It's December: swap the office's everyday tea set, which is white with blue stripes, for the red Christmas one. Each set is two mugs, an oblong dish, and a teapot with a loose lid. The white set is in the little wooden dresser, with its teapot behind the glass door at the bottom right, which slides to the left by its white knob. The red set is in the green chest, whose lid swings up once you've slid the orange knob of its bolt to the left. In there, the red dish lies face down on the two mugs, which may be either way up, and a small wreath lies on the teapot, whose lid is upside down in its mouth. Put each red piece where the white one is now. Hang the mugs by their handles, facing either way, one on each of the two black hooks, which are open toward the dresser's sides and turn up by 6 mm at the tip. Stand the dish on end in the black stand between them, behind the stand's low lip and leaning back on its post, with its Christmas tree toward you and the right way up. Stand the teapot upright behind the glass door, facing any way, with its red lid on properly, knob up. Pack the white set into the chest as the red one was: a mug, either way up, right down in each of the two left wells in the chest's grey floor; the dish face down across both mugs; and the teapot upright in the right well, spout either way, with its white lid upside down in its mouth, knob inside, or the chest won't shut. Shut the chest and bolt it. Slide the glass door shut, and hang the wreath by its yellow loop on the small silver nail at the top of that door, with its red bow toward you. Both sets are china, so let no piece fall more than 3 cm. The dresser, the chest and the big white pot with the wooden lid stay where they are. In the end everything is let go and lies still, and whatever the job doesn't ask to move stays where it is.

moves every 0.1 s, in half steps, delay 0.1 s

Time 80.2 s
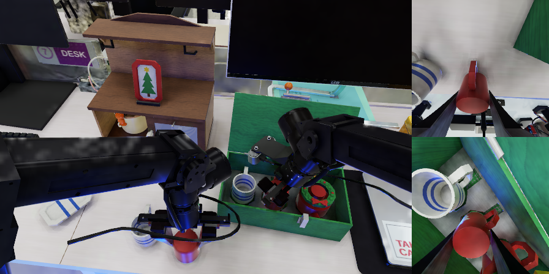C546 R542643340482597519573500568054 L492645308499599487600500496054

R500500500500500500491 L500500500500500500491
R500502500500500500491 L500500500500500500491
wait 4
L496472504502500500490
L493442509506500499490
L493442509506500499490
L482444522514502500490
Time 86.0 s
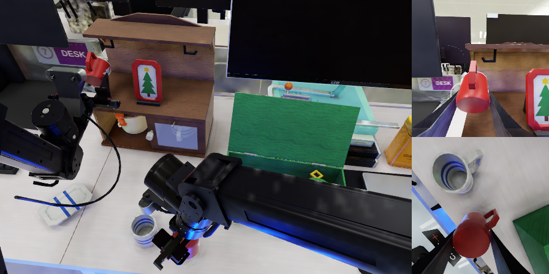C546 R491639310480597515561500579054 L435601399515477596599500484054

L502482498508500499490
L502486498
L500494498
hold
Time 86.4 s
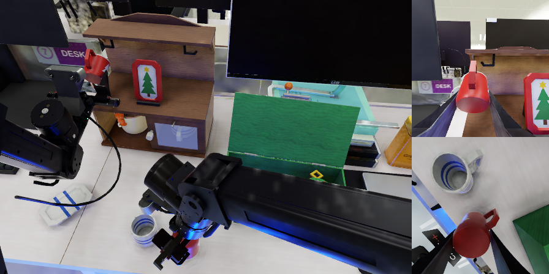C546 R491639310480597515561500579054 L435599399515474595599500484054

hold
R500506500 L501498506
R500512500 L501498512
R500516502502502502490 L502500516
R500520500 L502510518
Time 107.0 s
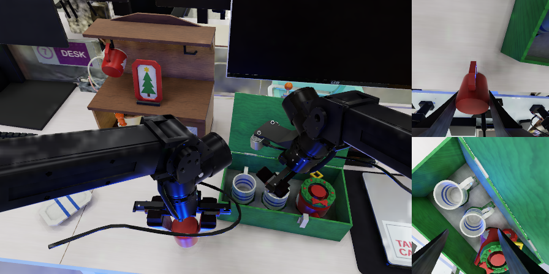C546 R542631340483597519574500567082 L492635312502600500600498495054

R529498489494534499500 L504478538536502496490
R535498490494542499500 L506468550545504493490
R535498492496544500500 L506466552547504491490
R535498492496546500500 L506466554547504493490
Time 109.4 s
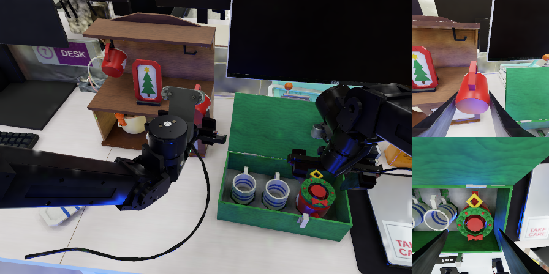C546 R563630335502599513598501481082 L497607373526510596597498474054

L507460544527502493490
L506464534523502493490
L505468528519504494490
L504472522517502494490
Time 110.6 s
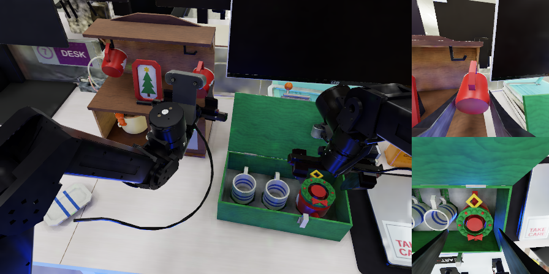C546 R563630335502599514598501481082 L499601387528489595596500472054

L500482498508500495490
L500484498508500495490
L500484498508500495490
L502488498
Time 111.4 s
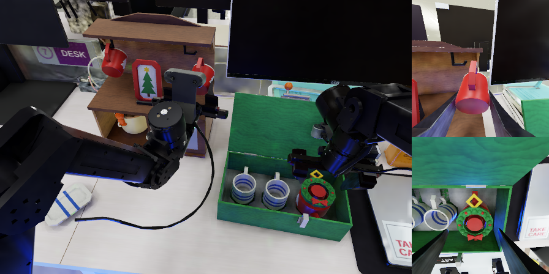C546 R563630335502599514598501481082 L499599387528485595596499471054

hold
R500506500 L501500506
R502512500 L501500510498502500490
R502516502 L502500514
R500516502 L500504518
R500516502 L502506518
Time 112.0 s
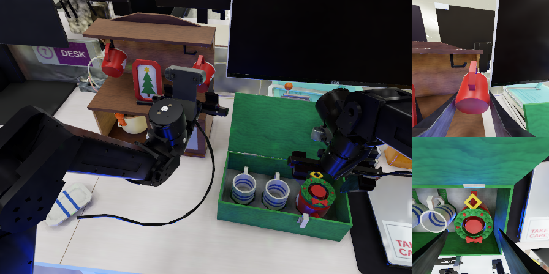C546 R563631335502599514598501481082 L500598389528484595596499471054

R500514502 L502506514
R500516502 L502504514
R498518502 L502502516
R498520500 L502504516
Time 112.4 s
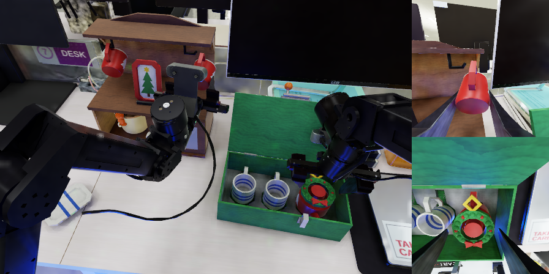C546 R564634335502599514598501481082 L500598392528485595596500471054

R500520502 L502504516496502500490
R500520502 L502504516
R498518502 L502504514
R498512500 L499502512
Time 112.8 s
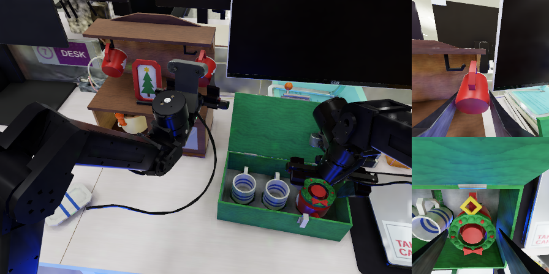C546 R564637335502599514598501481082 L501598395529485595596499471054

R498506500 L499496512
R500506500 L499492512
R500504500 L499494510
R500504500 L499500506
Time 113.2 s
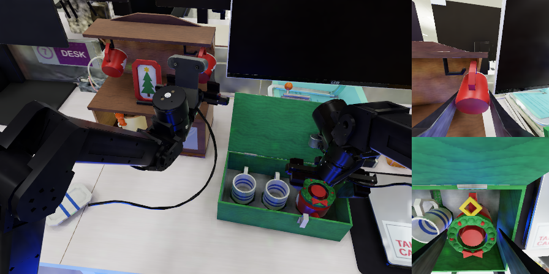C546 R564637335502599514598501481082 L501597397529485595596499471054

R500504500 L498504504
L492504503
L488502503
L482502504
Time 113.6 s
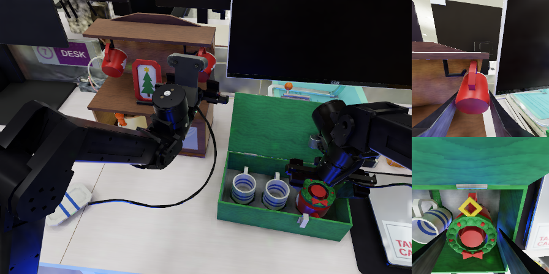C546 R564638335502599514598501481082 L500597397529486595596500471054

L482502502
L484498502
L480494502
L474494505
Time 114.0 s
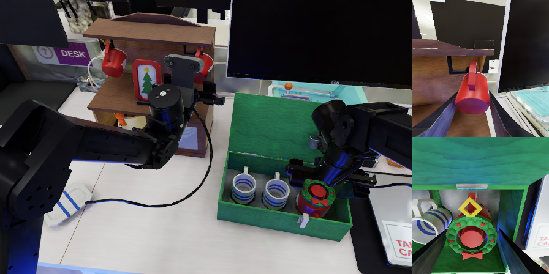C546 R564638335502599514598501481082 L499598397531487594595500469054

L470494505
L472496505
L482498500
L490500497
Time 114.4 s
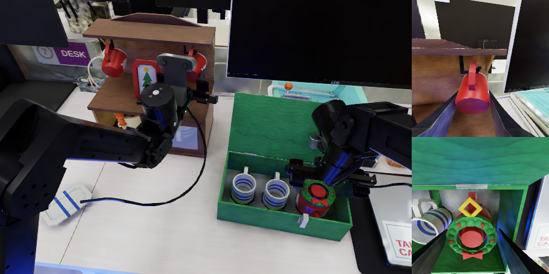C546 R564638335502599514598501481082 L494598399529487595596500471054

L496502496
L497506494
L498506496
L498506498
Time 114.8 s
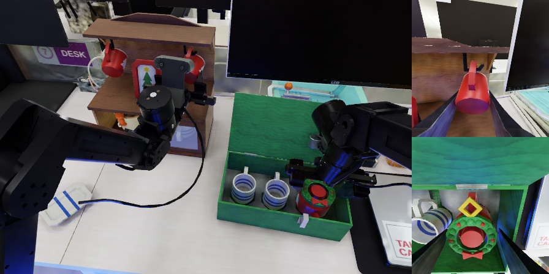C546 R564638335502599514598501481082 L493599398529486595596500471054

hold
hold
hold
hold
hold
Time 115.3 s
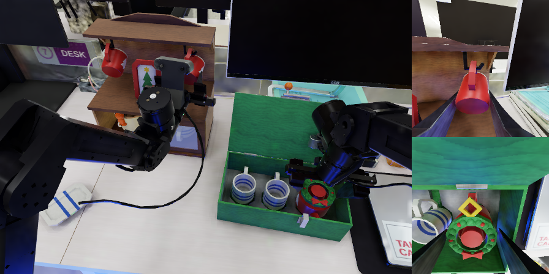C546 R564638335502599514598501481082 L493599398529486595596499470054

hold
hold
hold
R498500500500500500479 L500500500500500500517
R498500500500500500479 L500500500500500500517
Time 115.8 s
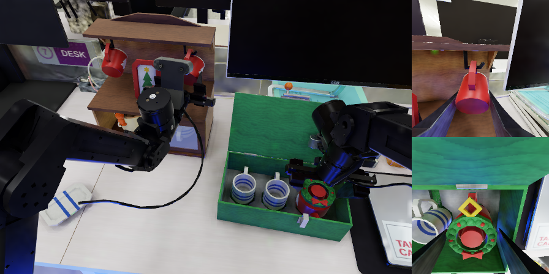C546 R564638335502599514598501481078 L493599398529486595595499470056

R500500500500500500488 L500500500500500500512
R500500500500500500491
R500500500500500500491
R500500500500500500491
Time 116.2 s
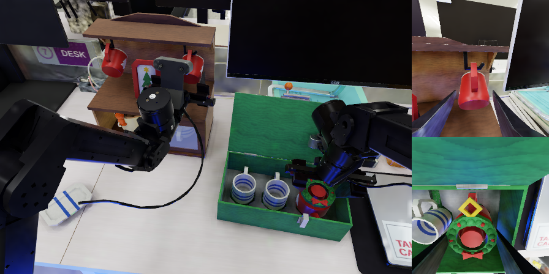C546 R564638335502599514598501481071 L493599398529486595595499470069

hold
hold
hold
hold
hold
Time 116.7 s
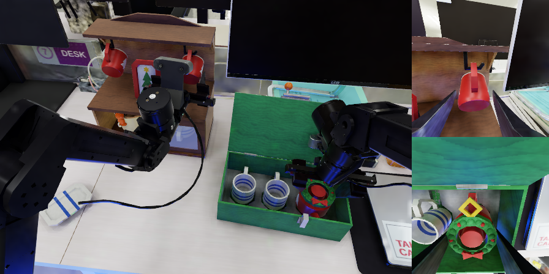C546 R564638335502599514598501481071 L493599398529486595595499470069

L497502472
L492502443
L484496427498500500517
L482488426498502500517
L489490453500502500509
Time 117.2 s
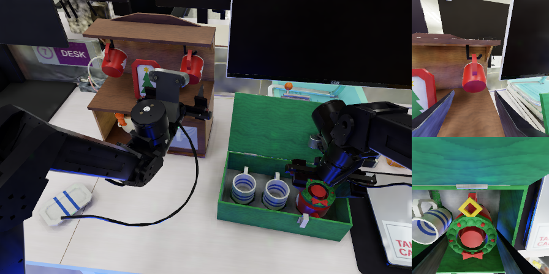C546 R564638335502599514598501481071 L491602388530490595595500470080

R500476498 L472506469489504507500
R500450498 L456524469475506515500
R482442504508500497490 L446532464468508520500
R465446510516500496490 L445542462464510522500
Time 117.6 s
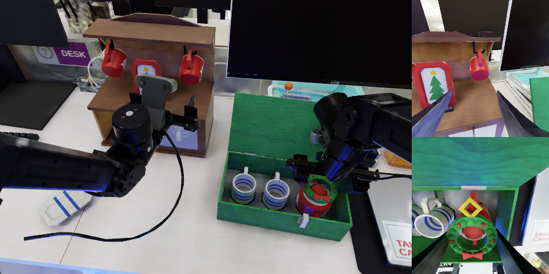C546 R563633336502599514598501481071 L484603380532501595595502468085

R473468507512500497490 L469532475475508515500
R465480514518502498490 L473528479477508515500
R448486522528504495490 L469530473476508517500
R441486527530502495490 L465526474477508515500
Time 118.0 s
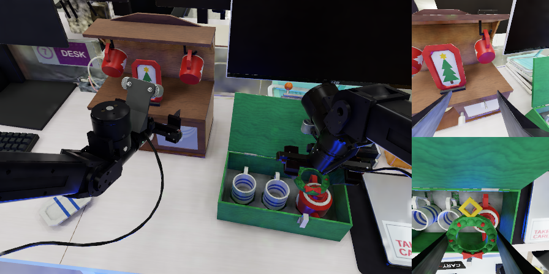C546 R556627338504597523598500483071 L476609375535521591593505463085

R441484529530502497490 L465532474475508515500
R441482531532504494490 L462534470474508517500
R445482528532504496490 L465530472478508517500
R443482530532504496490 L465530472476508517500
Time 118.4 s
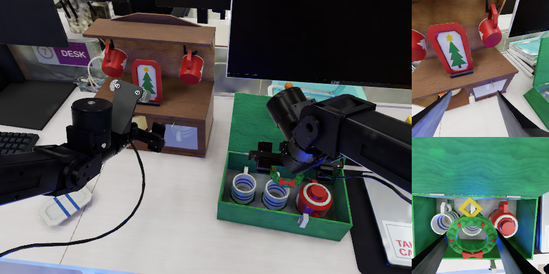C546 R543625342506592540599500484071 L468614370536538585591507459085

R441484533534504496490 L462532470474510517500
R445484530532504494490 L465526472477508515500
R443484530532504496490 L465526472477508515500
R441482533534504494490 L462526470474510517500
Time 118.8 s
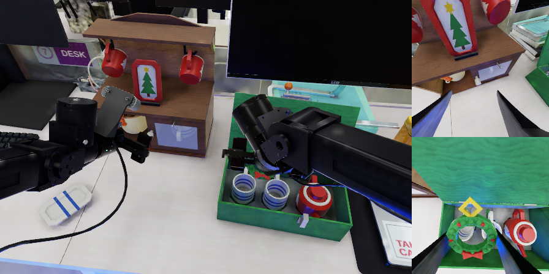C546 R532623347508583555599500485071 L460620365534554577589508454085

R443482530532504496490 L465524472475508515500
R441480531532504498490 L464526470475510515500
R439480535536504498490 L460528468474510517500
R443480530534504496490 L465524472477510515500
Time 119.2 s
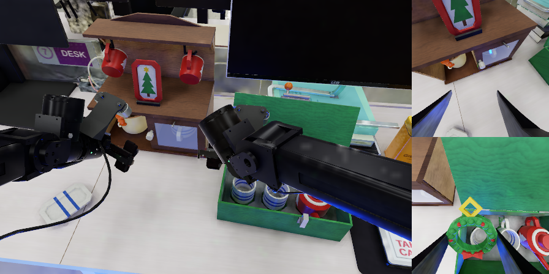C546 R520622351511572569599500485071 L453624360531569565586509450085

R441486531534504496490 L466528470475510515500
R437488533536504496490 L462532468473510515500
R443490530532504498490 L464528470475508515500
R443494528532504498490 L464528470475510515500
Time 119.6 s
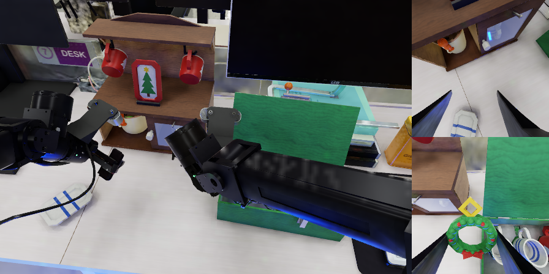C546 R508622356512558581599499486071 L445629354527581553583508445085

R441498531536504498490 L460528468473510515500
R443502526534502496490 L460528470475508515500
R443506526532502496490 L462528468475508515500
R441506529534504498490 L460528468473508515500
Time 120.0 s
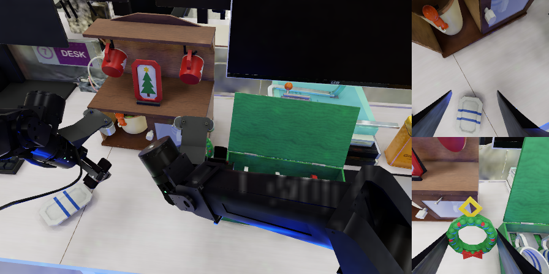C546 R496625360513542590599499486071 L437633349521590539580507441085

R443510526534504498490 L460528468473508515500
R448508522530502499490 L460528468473508515500
R460500519526504499490 L462524470475508515500
R470496515520504502490 L467522472479508512500
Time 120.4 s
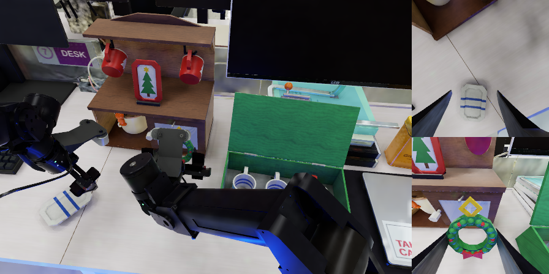C546 R485630365513526596599498487071 L430638344514596524577504437085

R477498511516504502490 L475518477483506510500
R489494505512502503490 L480514480485506508500
R498490502508502501490 L484510484487504508500
R502486502504502502490 L486510485489504505500
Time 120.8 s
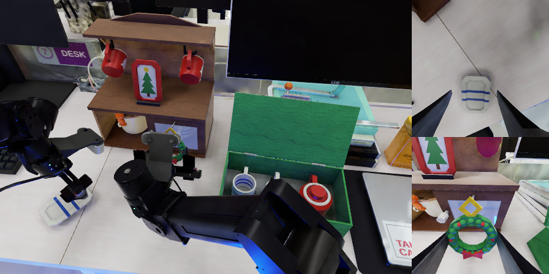C546 R481631367514519597599498486071 L425641341509599514575503434085

R502490502 L488508485491504505500
R502492500 L486508485491504505500
R502492500 L489508487491504505500
R502492500 L491508489490502503500
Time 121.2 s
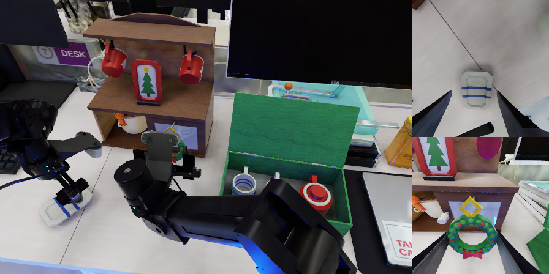C546 R481631367514518597599498486071 L422642339505599509574502433085

R502494500 L495504491492502501500
R500496500 L497502492
L499500494
L501500494
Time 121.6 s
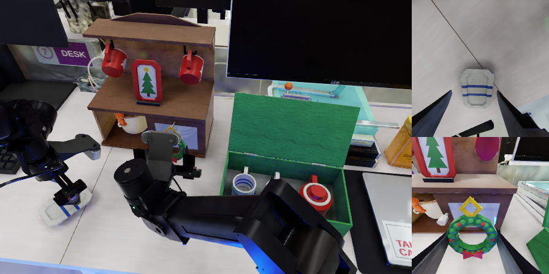C546 R481631367514518597599499486071 L421643339505600507574501433085

L501502494
L500502496
hold
hold
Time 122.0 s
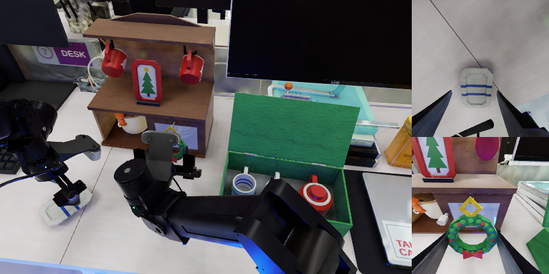C546 R481631367515518597599499485071 L421643338505600506574500432085

hold
hold
R502500514502500502490 L502516500500502500500
R501502526 L504534498
R501506524 L504542500
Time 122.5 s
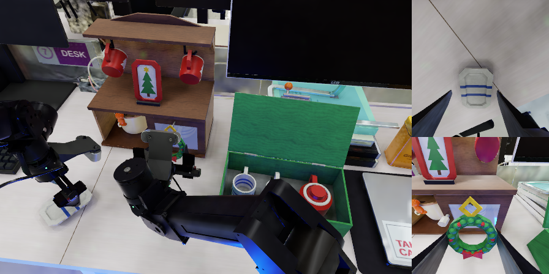C546 R481629368514517598599500485071 L421645338505600505573500432085

R501516512 L502538502
R500514504 L501528506
R497512508 L500516504
R500514514 L500506502
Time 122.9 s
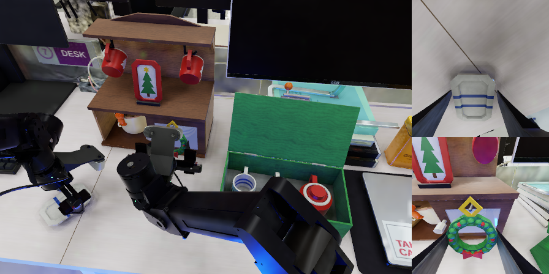C546 R482629370515516598599501484071 L422651337505600505573500432085

R499514512
R502514514
R502514516
R500514514
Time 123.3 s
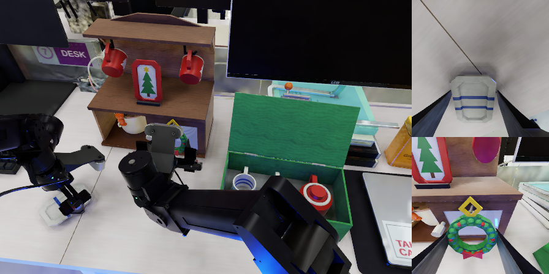C546 R482630372515516598599501485071 L422651338505600505573500432085

R499518512
R502522514
R503522512
R505520511
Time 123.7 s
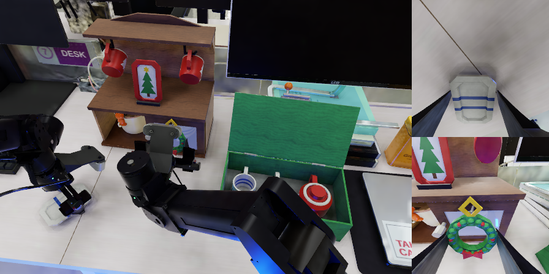C546 R481630372515515598599502484071 L422652338505600505573500432085

R505520511
R505522511
R507520511
R507520511
R507522511
R505520509
R505520511
R507514507
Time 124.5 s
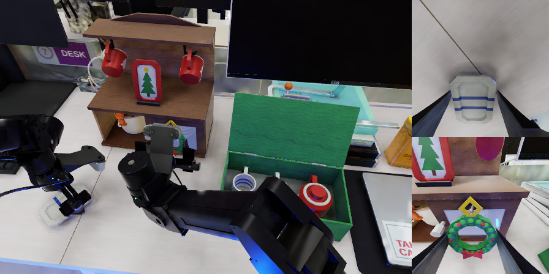C546 R481632373514516598599501485071 L422652338505600505573500432085

hold
R493500493
R495500494
hold
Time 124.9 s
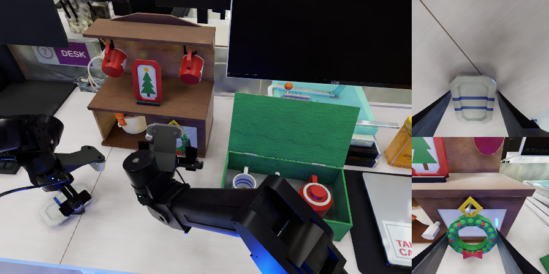C546 R482633374514517598599500486071 L422652338505600505573500432085

hold
hold
hold
hold
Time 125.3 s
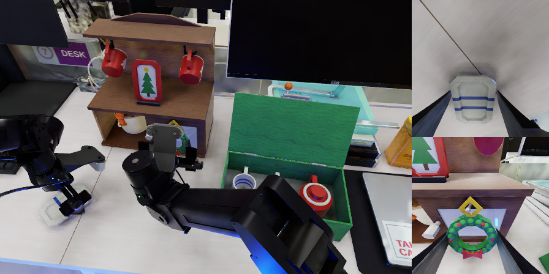C546 R482633374514517598599500486071 L422652338505600505573500432085

R500500500500500502516 L500500500500502500475
R500500500500500502516 L500500502500502500475
R500500500500500500511 L500500500500500500485
L500500500500500500491
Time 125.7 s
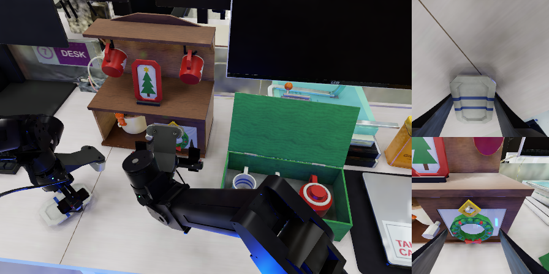C546 R482633374514517598599500485085 L422652338505600505573500431070

L500500500500500500491
L500500500500500500491
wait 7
R495496476 L502470500
R493492453 L504440500
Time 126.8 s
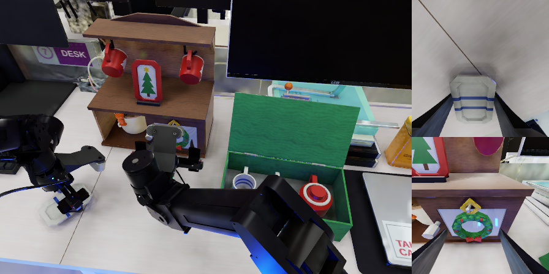C546 R482633374515517597599499485085 L422651337505600505572500431070

R489486457 L504442498
R496470460505492508500 L527454489503506488490
R512468460505486508500 L548458481503514475490
R509468471505488508500 L547462487505514475490
